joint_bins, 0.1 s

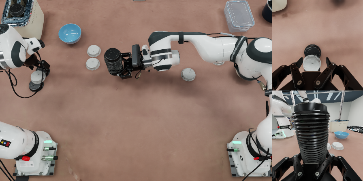R joints -6 95 79 -99 56 186 -151, 409 151 80, -1 97 -26, 100 1 -1, 84. L joints -18 7 22 -153 -5 158 19, 412 569 47, 0 0 -100, -18 -98 0, 89. Camera -97 15 1034, 36 1 -93, 0 -100 -1

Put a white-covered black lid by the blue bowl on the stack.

128 128 128 128 128 128 128 210 129 128 128 128 128 128 129 255
